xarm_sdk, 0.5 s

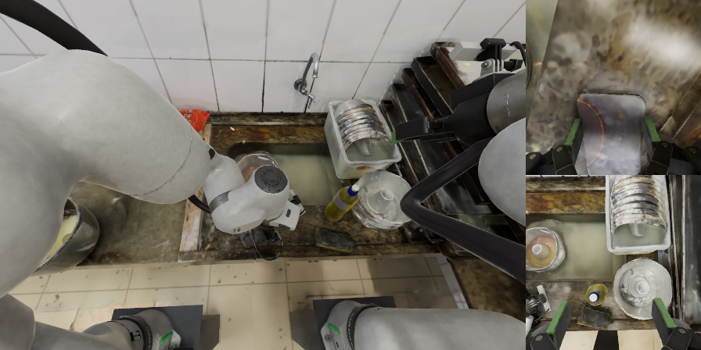R 351 -337 541, 49 1 -87, 2 -100 0, 91. L 290 -44 148, 0 0 -100, -91 -42 0, 70. Camera 73 1 864, 51 -6 -86, -4 -100 5
right.set_servo_cartesian([350.8, -337.0, 541.4, -180.0, -29.5, 0.9])
right.set_gripper_position(850)
left.set_servo_cartesian([289.6, -43.5, 147.9, -179.8, -0.3, -65.1])
left.set_gripper_position(658)

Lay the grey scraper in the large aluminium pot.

left.set_servo_cartesian([288.6, -41.2, 148.2, -180.0, 0.0, -65.0])
left.set_gripper_position(604)
